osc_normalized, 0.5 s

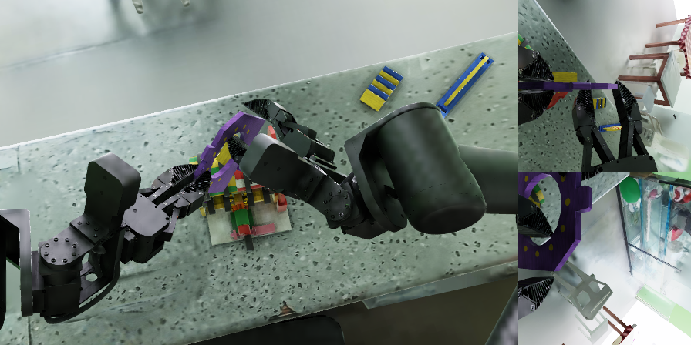R 441 -42 358, 75 43 -50, 65 -62 44, 46. L 370 38 355, 54 -63 -56, -72 -69 7, 8. Camera 148 -13 1018, 31 -5 -95, -17 -99 0

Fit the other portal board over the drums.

[-0.075, -0.042, 0.052, 0.001, 0.001, 0.002, 0.09, -0.003, -0.001, -0.003, 0.000, 0.000, 0.000, 1.00]
